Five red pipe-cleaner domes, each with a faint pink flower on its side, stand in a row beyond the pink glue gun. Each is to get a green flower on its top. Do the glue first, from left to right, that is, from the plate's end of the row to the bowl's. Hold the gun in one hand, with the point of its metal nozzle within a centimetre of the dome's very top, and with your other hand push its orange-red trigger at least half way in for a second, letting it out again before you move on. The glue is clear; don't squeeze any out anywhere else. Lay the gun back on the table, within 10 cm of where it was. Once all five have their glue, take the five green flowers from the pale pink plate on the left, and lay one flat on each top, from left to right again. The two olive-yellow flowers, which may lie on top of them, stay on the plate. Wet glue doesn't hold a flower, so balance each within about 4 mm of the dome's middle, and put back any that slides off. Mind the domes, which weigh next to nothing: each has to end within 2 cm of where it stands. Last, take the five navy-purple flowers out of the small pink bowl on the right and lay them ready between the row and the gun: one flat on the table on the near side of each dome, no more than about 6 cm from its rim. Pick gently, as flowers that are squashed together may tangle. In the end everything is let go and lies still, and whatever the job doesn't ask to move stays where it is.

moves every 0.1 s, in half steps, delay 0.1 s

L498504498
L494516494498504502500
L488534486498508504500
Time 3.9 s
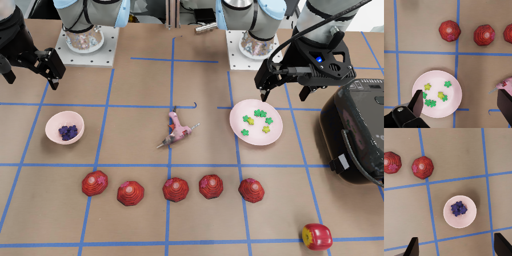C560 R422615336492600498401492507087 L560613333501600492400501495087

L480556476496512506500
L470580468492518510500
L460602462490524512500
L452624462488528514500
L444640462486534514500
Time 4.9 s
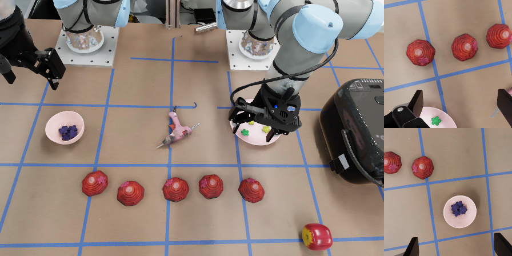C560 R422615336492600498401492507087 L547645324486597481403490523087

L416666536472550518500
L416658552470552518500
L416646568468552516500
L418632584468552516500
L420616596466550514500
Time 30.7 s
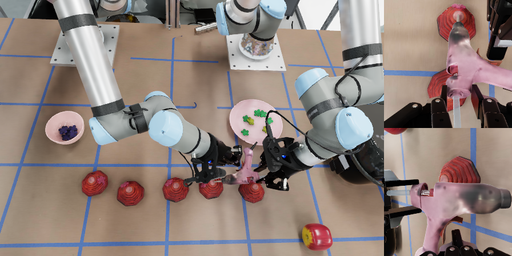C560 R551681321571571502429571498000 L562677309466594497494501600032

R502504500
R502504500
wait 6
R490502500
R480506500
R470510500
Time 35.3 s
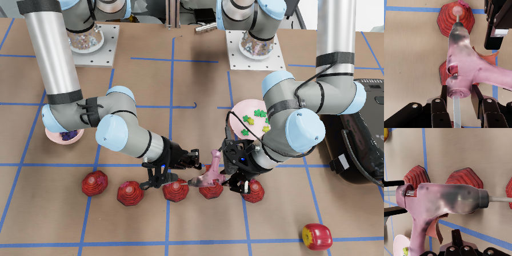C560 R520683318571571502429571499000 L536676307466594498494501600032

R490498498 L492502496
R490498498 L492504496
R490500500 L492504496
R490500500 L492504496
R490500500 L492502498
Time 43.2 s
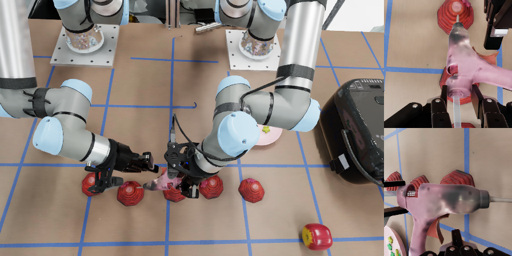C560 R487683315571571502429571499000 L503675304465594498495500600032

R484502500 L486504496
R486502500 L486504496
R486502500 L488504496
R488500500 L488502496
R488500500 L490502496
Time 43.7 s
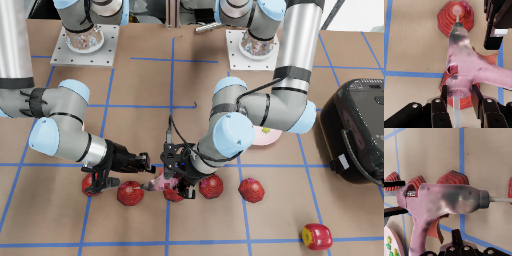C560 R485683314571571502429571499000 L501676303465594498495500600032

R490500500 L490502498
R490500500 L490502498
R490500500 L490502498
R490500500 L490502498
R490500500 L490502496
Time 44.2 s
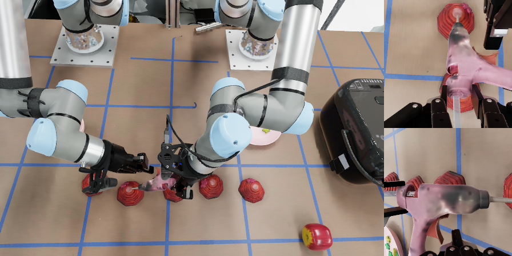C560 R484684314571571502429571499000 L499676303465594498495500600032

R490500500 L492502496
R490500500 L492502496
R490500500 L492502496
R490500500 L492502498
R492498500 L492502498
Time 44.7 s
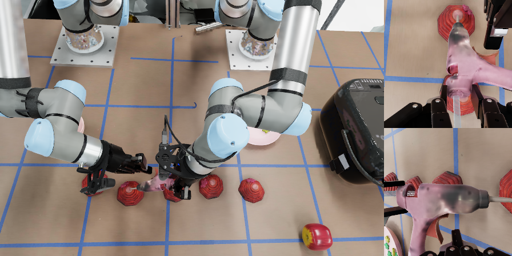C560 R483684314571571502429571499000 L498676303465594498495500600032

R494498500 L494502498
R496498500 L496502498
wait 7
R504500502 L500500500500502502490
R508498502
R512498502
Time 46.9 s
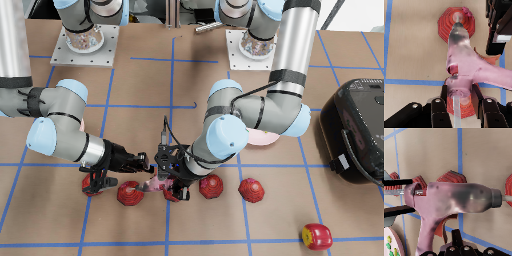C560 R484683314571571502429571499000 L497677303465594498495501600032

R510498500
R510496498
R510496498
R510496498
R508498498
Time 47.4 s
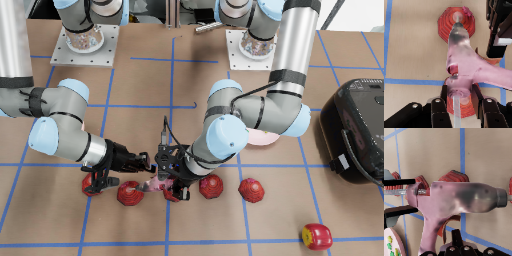C560 R486682314571571502429571499000 L498677303465594498495501600032

R506498498
R504500498
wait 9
R490502502
R480506500
R472510500
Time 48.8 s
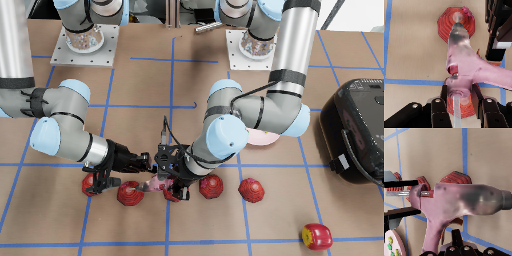C560 R486682314571571502429571499000 L497677303465594498495501600032

R464512500
R468506500 L498498500
R474502502 L494494502
R472496506 L484492504
R466492508 L472490508
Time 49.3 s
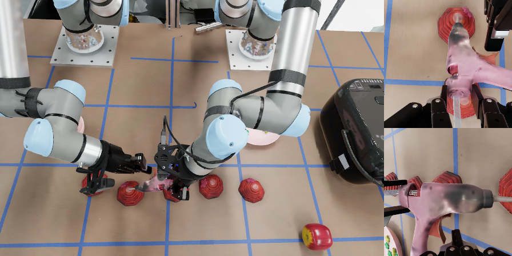C560 R482684314571571502429571499000 L497677303465594498495501600032

R460490510 L464490510
R454490510 L458490512
R452490512 L456492512
R452490512 L454494512
R458492510 L462496510
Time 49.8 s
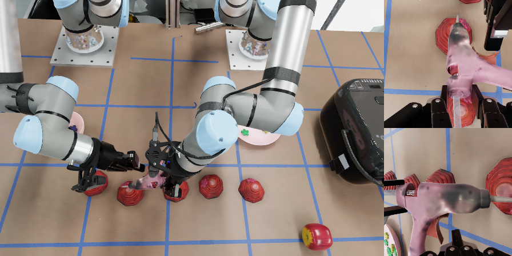C560 R476683315571571502429571499000 L492675304465593498495501600032

R458494510 L460498512
R456496510 L460498512
R454496512 L458498512
R460496510 L462498510
R458496512 L462500510
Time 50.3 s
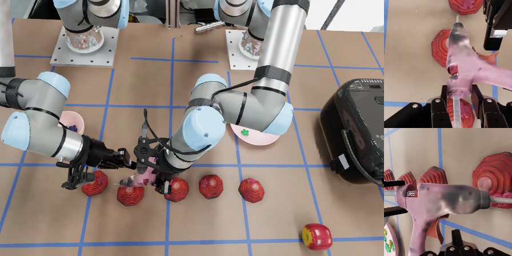C560 R470682317571571502429571499000 L485674306465594498495501600032

R458498510 L462502510
R458498512 L460502510
R460498510 L462502510
R462500510 L464502508
R464500510 L468504508
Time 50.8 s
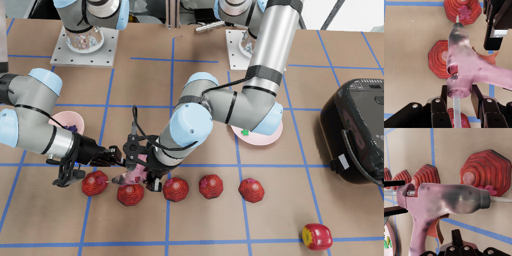C560 R464682319571571502429571499000 L479674307465594498496501600032

R466500508 L470504508
R470502508 L472504508
R472502508 L474504506
R474502506 L476504506
R480500506 L482504504
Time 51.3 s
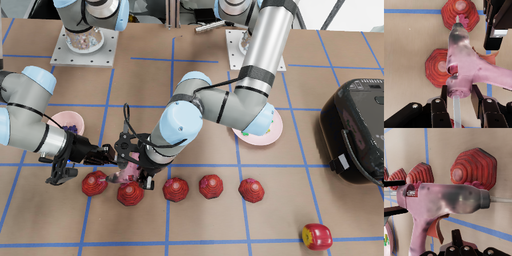C560 R460682320571571502429571499000 L475675308465594498496501600032

R482500504 L484504504
R484500504 L486504504
R484502504 L486504504
R484502504 L486504504
R484502504 L488504504
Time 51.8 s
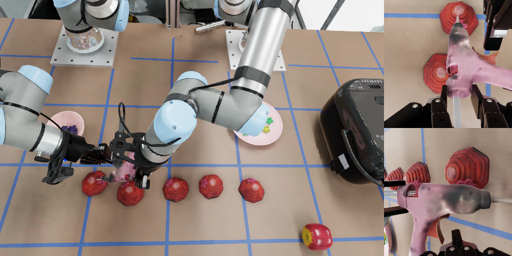C560 R457683320571571502429571499000 L472675309465594498496501600032

R486502504 L490504502
R488502504 L490504502
R488500504 L492504502
R490500504 L492504502
R490500504 L492504502
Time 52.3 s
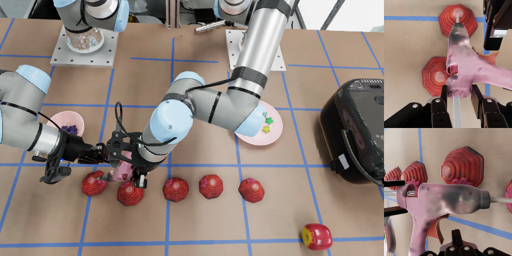C560 R455683321571571502429571499000 L470676310465594498496501600032

R490500504 L492504502
R490500502 L492504502
R490500502 L494504502
R490500502 L494504502
R490500502 L494502502
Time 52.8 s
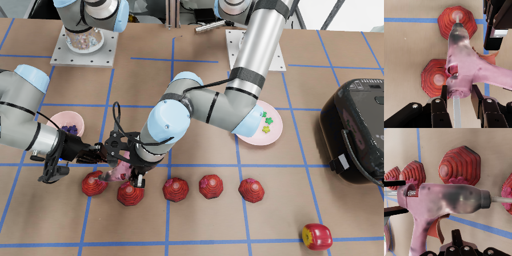C560 R454684321571571502429571499000 L469676310465594498496501600032

R490502504 L494502502
R490502504 L492502502
R492500502 L494502502
R494500502 L496502500
R496498502
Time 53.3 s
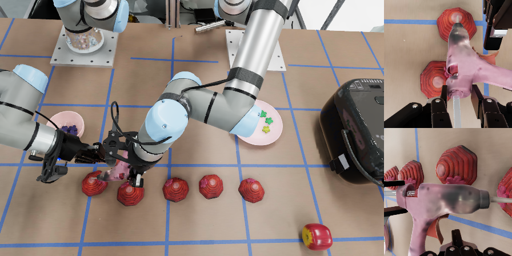C560 R453684321571571502429571499000 L468676310465594498496501600032

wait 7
R504500500
R508500500
R512498500 L500500500
R514498500 L500502500
R514496500 L500502500
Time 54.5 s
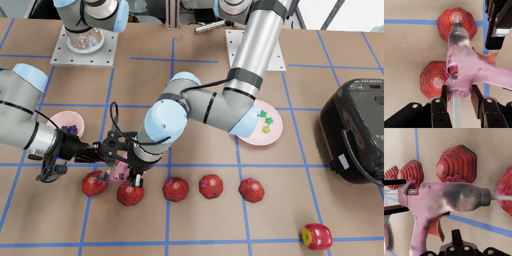C560 R453684322571571502429571499000 L468677310465594498495501600032

R514496500 L502502500
R512496500 L502502502500500502490
R512496498
R510498498
R510496498
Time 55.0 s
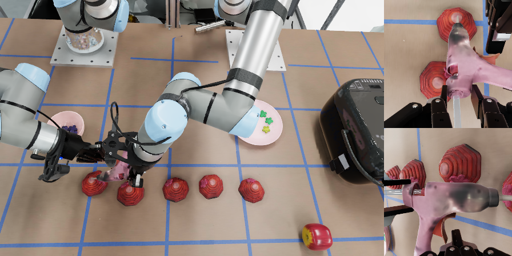C560 R454683322571571502429571499000 L468677310464593498495501600032

R510496498
R510496498 L500496498
R510496498 L500496498
R510496498
R510496498
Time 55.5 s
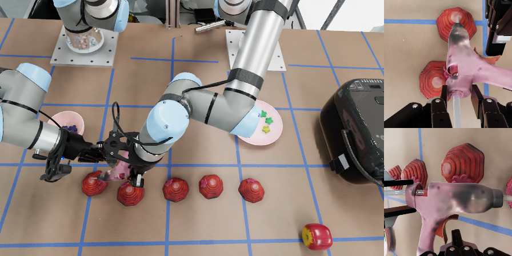C560 R455683322571571502429571499000 L468677310464593498495501600032

R510496498
R510496498
R510496498
R508496498
R506496498
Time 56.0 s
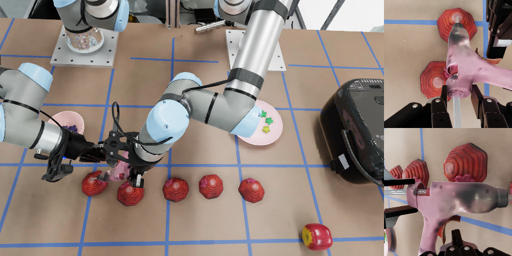C560 R457683322571571502429571499000 L468677310464593498495501600032

R504498498
R504498498
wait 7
R490504500
R480508500
R470512500
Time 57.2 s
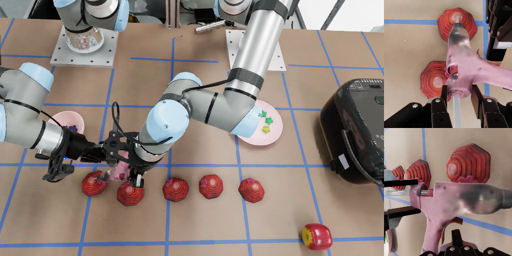C560 R457682321571571502429571498000 L468677310464593498495501600032

R464514500
R462504500 L498494500
R464492502 L498488500
R458456500 L498462500
R452420500 L500436500
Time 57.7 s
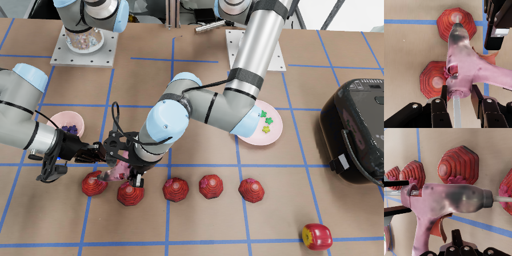C560 R453683321571571502429571499000 L468677310464593498495501600032

R454394500 L500410498
R456378500 L500394498
R468402500 L500414498
R478432502 L500436500
R486460502 L500460500
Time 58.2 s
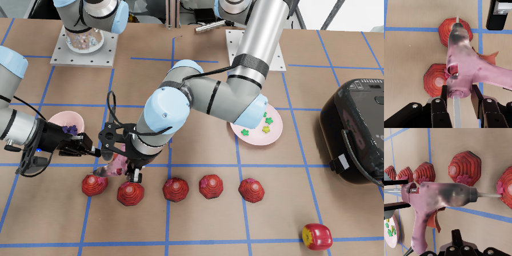C560 R446669321571571502429571499000 L468666310464593498495500600032

R492480502 L500476500
R496490502 L500486498
R496496500 L500490498
L500492498
L500496498
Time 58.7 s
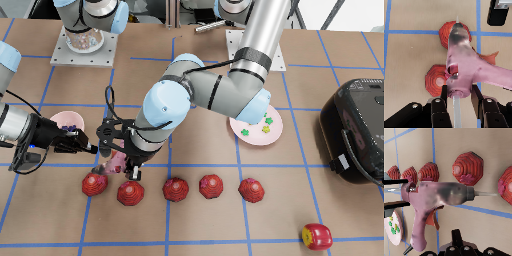C560 R445665321571571502429571499000 L468662310464593498495501600032

hold
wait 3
R494504506498498502500
R476512522496494512500
R448524546494490526500
R414534574490486544500
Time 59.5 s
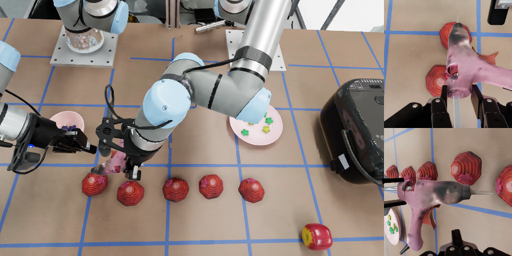C560 R444665322570572502428570497000 L468662310464593498495501600032

R378542598488484560500
R346544618486482572500
R322542630486482582500
R308534636488482586500
R308524634490486586500
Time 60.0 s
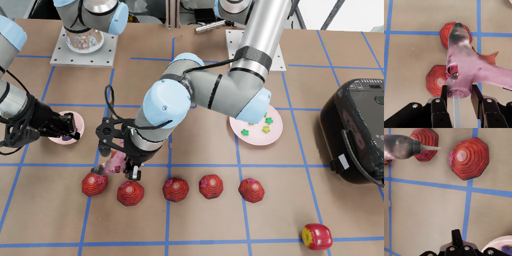C560 R425672337544590502411544487000 L468662310464593497495501600032

R320514626494488580500
R344504608496492568500
R382500584498494552500
R422498556500496534500
R456498534500498520500
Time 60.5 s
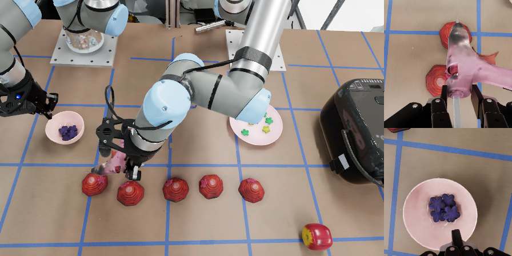C560 R400674354507600500402506480000 L468662310464593498495501600032

R478498518500500510500
R490500508
R496500504
hold
hold
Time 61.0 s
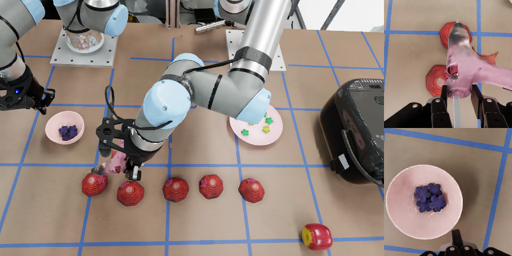C560 R396674357500600500402500480000 L468662310464593498495501600032

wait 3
L502502500
L510510502498496502490
L520526502498492504490
L534542504496486508490
L550556510496482510490
L564572518496476512490
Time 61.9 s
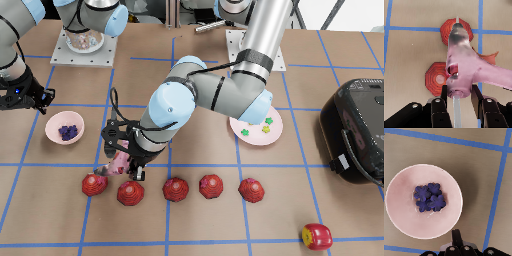C560 R396674357500600500402500480000 L470665311463593496492501600032

L578582528494472514490
L590588542494468518490
L598590558494466520490
L606590576492464522490
L608584594492462522490
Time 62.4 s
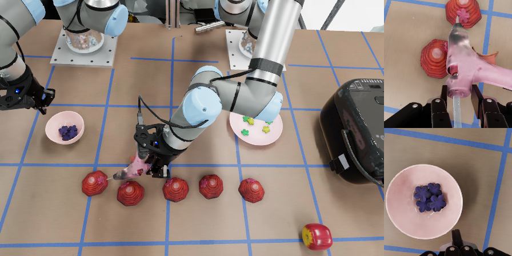C560 R396674357500600500402500480000 L482678315457589488478502597032

L608574610492462522490
L606562626492462522490
L600550636492464522490
L592536644492466522490
L582522646492468520490
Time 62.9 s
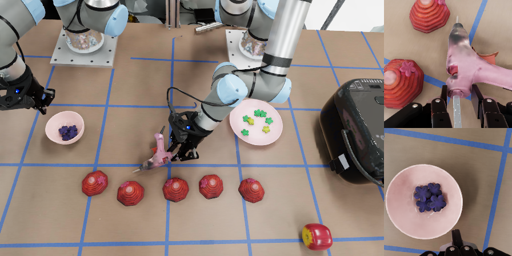C560 R396674357500600500402500480000 L498689332451583475459502591032

L572510642492470520490
L560502632494474518490
L548494618494478516490
L536492598496482512490
L526490572496486508490
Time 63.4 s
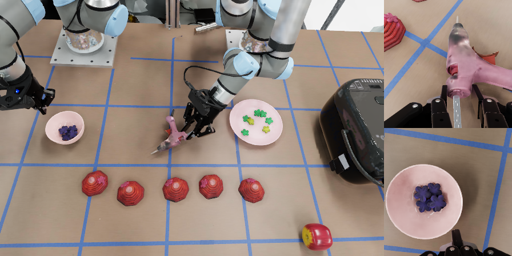C560 R396674357500600500402500480000 L509692352447577465446501584032

L516492546498492506490
L510494526498494504490
L504496512
L502498506
hold
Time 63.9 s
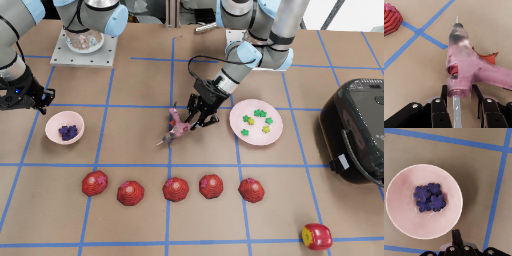C560 R396674357500600500402500480000 L512691359447575462442500581032

hold
hold
hold
hold
hold
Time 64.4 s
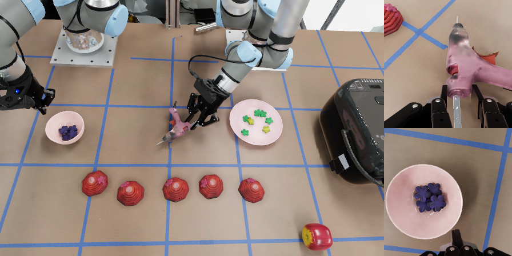C560 R396674357500600500402500480000 L512691360446575461441500581032

R500500500500500500540 L500504498
R500500500500500500540 L500510498
R500500500500500500540 L500512498
R500500500500500500540 L500514498
R500500500500500500530 L500514498
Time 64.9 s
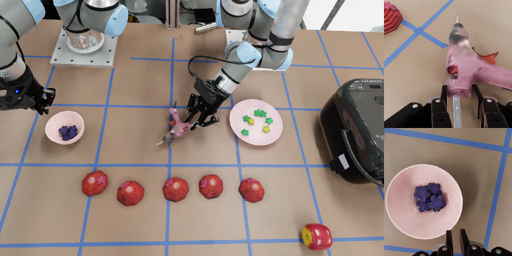C560 R396674357500600500402500480020 L512692360446575461441500581032

R500500500500500500515 L500514498
L500512498
L500512498
L500510498
L500510498
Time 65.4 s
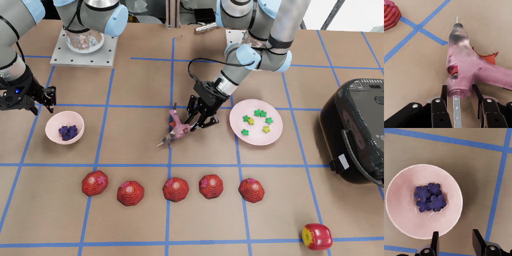C560 R396674357500600500402500480043 L512694360446575461441500581032

L500508498498502500490
L500508498
L500508498
L500508500
L500508500
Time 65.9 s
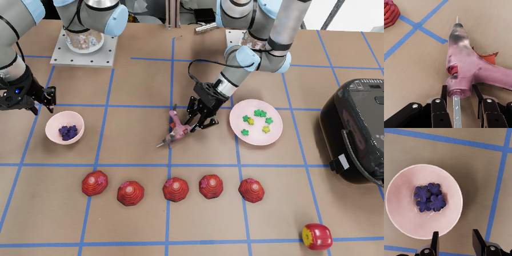C560 R396674357500600500402500480043 L512695360446575461442500581032

L500508500
L500508500
L500508500
L500508500
L500508500
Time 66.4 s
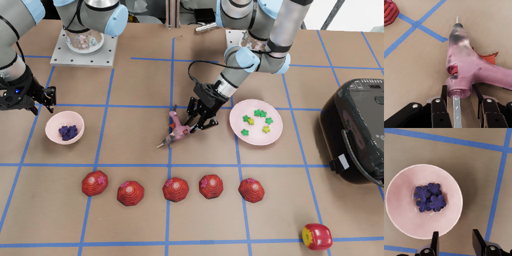C560 R396674357500600500402500480043 L512696360446575461442500581032

L500506500
hold
hold
hold
hold
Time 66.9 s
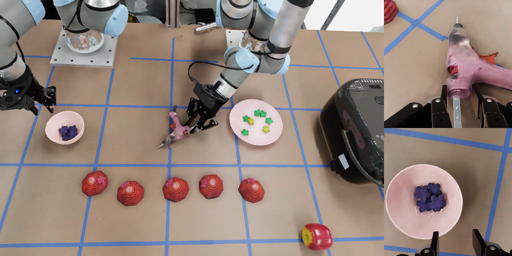C560 R396674357500600500402500480043 L512697360446575461442500581032

hold
L500498498500500500514
L500498498500500500512
L506478502500500500512
L510458506500500500512
L522426516500500500508
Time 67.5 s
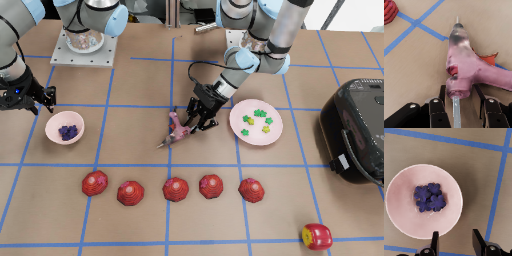C560 R396674357500600500402500480043 L512696359446575461442500581040

L532402524
L538400528
L540404530
L530430524
L520456518
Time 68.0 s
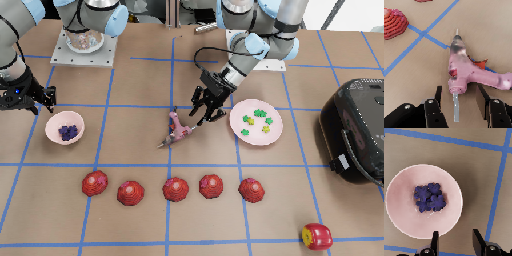C560 R396674357500600500402500480043 L516683362446575461442501581044

L510476512
L506490508
L502496504
hold
hold
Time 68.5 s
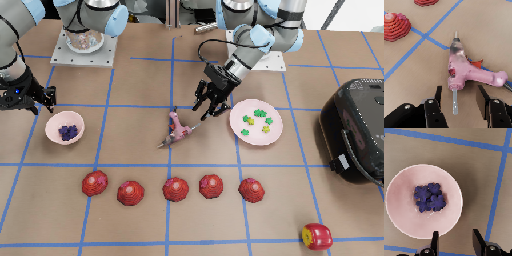C560 R396674357500600500402500480043 L518679364446575461442501581044

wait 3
L508504496500498498500
L526512486504496492500
L556524474510490484500
L592536462518486474500
L626542456526482466500
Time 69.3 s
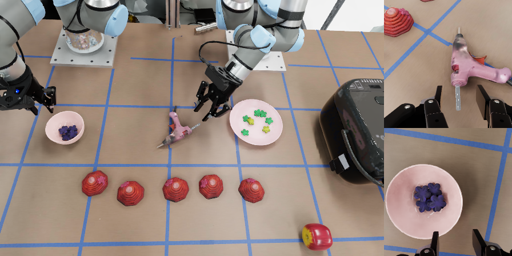C560 R396674357500600500402500480043 L521681363449577462440501580044

L654544458532480458500
L674542468538480454500
L684532482542482452500
L682522496542484454500
L668510508540488458500
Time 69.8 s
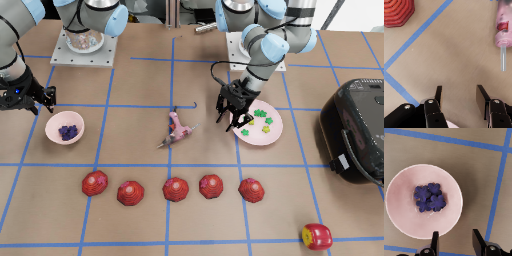C560 R396674357500600500402500480043 L546688357473593474432501574044

L644500516536490466500
L610496516528494474500
L572494512518496484500
L542494508510498490500
L522496502504500494500
